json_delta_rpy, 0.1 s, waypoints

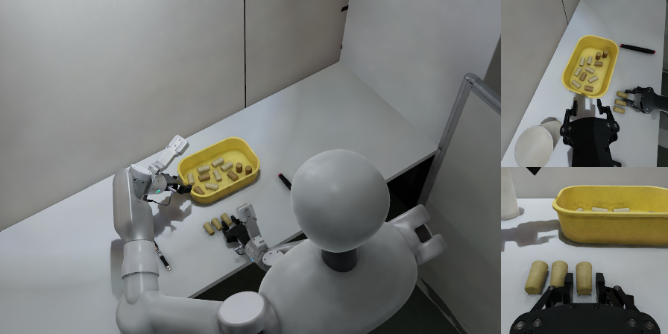R 441 35 20, 93 4 -36, 5 -100 0, 26. L 577 122 125, 28 -58 -76, -90 -43 0, 48. Camera -460 494 1695, 51 -30 -81, -51 -86 0

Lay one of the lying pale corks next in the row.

{"right": {"position": {"x": -1.0, "y": -1.2, "z": -2.1}, "rotation": {"roll": -0.1, "pitch": 0.1, "yaw": -0.3}, "grip": 0.36}, "left": {"position": {"x": 0.7, "y": -0.2, "z": 0.8}, "rotation": {"roll": 0.1, "pitch": 0.0, "yaw": 0.1}, "grip": 0.67}}
